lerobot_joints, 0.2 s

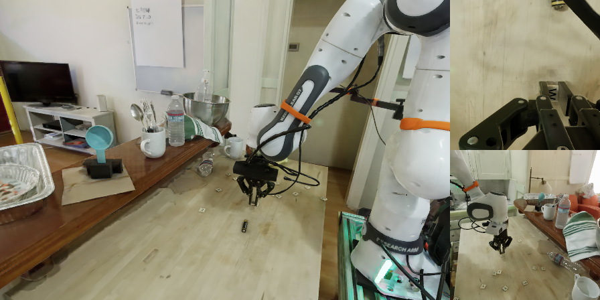R joints -2 0 -9 -157 2 158 73, 389 -71 30, 0 2 -100, 100 6 0, 17. Camera 224 637 525, 34 -86 -39, -92 -39 4
{"j1.pos": -1.8, "j2.pos": 0.3, "j3.pos": -9.0, "j4.pos": -156.9, "j5.pos": 2.1, "j6.pos": 157.8, "j7.pos": 72.7, "grip.pos": 19}

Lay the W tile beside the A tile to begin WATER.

{"j1.pos": -1.5, "j2.pos": 0.4, "j3.pos": -8.8, "j4.pos": -157.8, "j5.pos": -0.1, "j6.pos": 158.5, "j7.pos": 78.9, "grip.pos": 0}
